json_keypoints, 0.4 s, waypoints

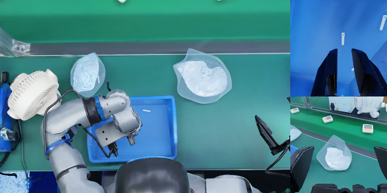R 161 -277 268, 88 38 -28, 38 -92 -5, 82. L 181 47 51, 1 0 -100, 94 34 1, 19. Camera 83 16 971, 19 -2 -98, -10 -99 0
{"right": {"points": [55.0, -322.0, 301.2, 141.7, -229.7, 270.0, 180.3, -323.8, 265.3]}, "left": {"points": [180.0, 47.2, 170.6, 199.0, 53.6, 50.7, 162.8, 40.4, 50.5]}}

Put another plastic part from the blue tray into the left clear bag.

{"right": {"points": [55.0, -321.9, 301.2, 141.6, -229.6, 270.0, 180.3, -323.6, 265.3]}, "left": {"points": [179.7, 49.6, 135.0, 197.9, 55.8, 15.0, 161.1, 43.0, 15.0]}}
